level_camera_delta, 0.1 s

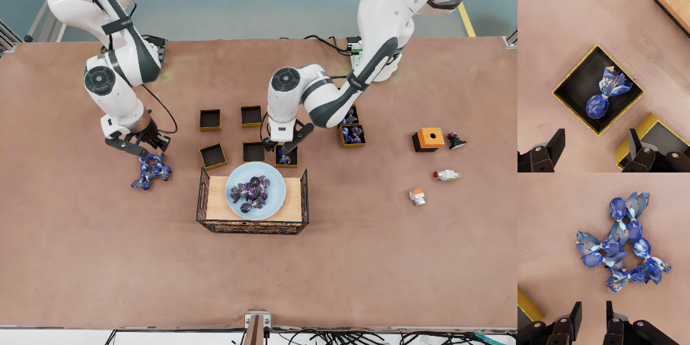R -365 819 404, 0 100 0, -94 0 33, 30. L 59 869 440, 0 100 0, -74 0 -67, 73. Camera 934, -2 94 35, 100 2 0

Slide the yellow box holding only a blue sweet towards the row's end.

R500500500500500500499 L499517501500500500499
